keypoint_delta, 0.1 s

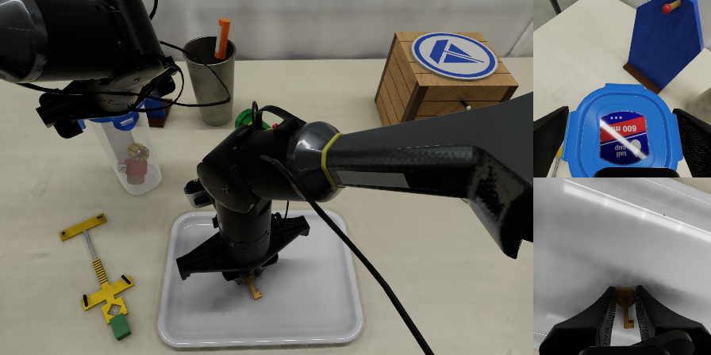R -20 468 215, -1 100 0, 93 1 36, 19. L -207 326 390, -41 74 53, 78 -1 62, 99. Camera 484, 1 78 63, 100 -2 0

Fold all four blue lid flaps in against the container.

R501501499510500503494500498 L499507501506501502499502497
